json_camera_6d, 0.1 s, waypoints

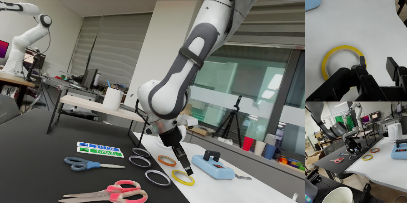R 129 247 553, 46 89 6, 5 4 -100, 40. Camera 264, 30 -95 0
{"arm": {"position": [0.129, 0.247, 0.553], "rotation": [0.886, -0.462, 0.028, 0.051, 0.037, -0.998], "gripper": 0.040}}

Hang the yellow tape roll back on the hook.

{"arm": {"position": [0.139, 0.253, 0.563], "rotation": [0.885, -0.464, 0.046, 0.064, 0.024, -0.998], "gripper": 0.040}}
